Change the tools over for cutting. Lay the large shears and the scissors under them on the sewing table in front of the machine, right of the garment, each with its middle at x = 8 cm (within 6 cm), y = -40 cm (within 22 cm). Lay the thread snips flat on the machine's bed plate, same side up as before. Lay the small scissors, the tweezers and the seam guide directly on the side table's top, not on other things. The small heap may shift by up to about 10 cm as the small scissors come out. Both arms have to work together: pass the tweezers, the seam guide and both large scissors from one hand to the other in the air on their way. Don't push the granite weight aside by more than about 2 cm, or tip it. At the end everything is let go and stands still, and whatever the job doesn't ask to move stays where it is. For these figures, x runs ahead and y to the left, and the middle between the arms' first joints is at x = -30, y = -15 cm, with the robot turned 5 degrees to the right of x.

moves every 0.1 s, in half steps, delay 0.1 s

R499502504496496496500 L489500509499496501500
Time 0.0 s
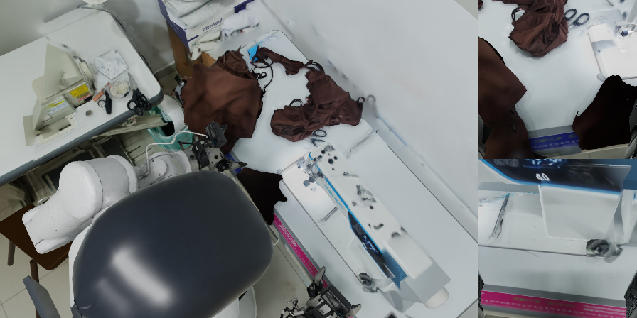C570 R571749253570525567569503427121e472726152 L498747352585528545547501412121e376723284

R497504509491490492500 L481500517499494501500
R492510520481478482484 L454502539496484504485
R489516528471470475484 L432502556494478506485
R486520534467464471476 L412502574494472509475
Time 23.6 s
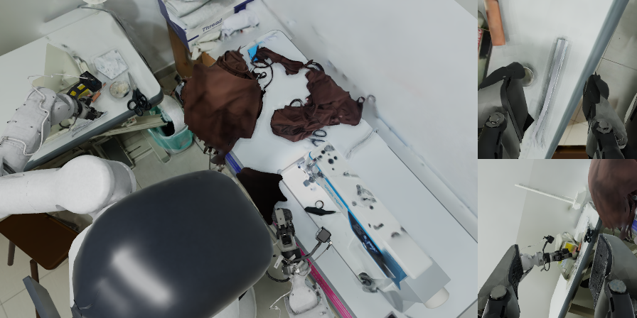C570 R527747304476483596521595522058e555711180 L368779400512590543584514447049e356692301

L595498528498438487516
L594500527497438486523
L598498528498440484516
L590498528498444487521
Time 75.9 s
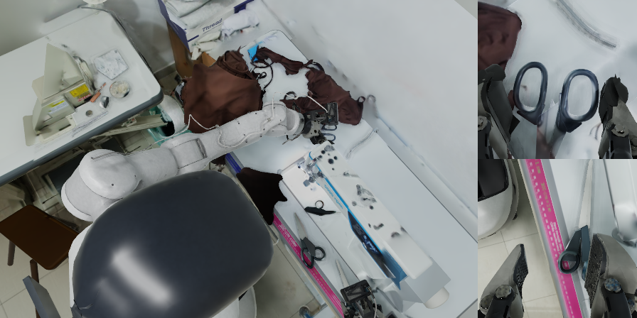C570 R576762242480585549593501537050e544687148 L579773376585551507502510400072e457725334

L451424519500492497490
L428432525499484499490
L402448533499478501490
L389450535499476501490
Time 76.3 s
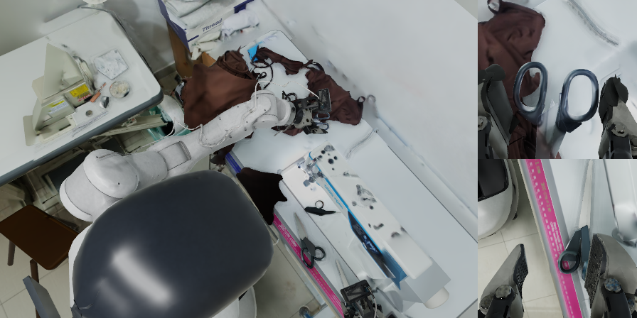C570 R576762242480585549593501537050e544687148 L567759380584552513510509401072e445731333

L378456538499474501490
L378458538497474500490
L372462540497472500490e426520470
L368466545499472501490e430516469
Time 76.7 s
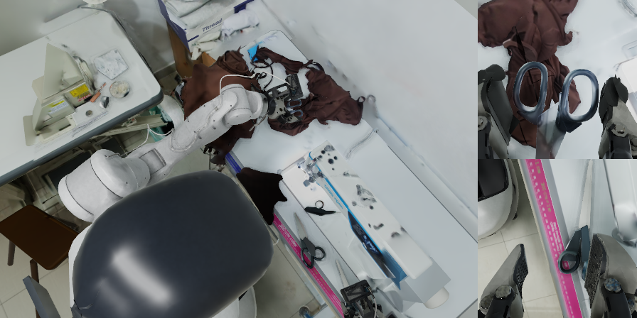C570 R576762242480585549593501537050e544687148 L546751387580554525525507404072e430736330

L372472543497472503490
L378478543497474503490
L386482540499476501490
L386488543499476501490
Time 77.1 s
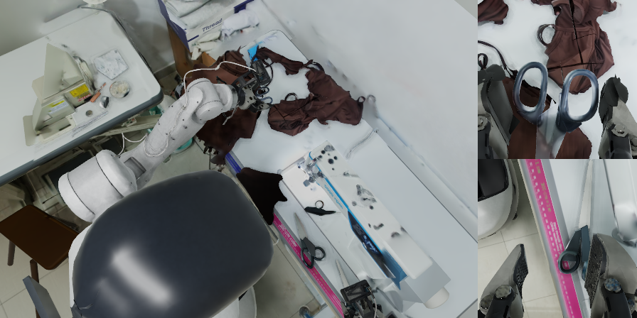C570 R576762242480585549593501537050e544687148 L517745396572556541545506411072e415738324

L386490543497476503490
L383492546497474503490
L381494549499474501490
L376500547497472503490
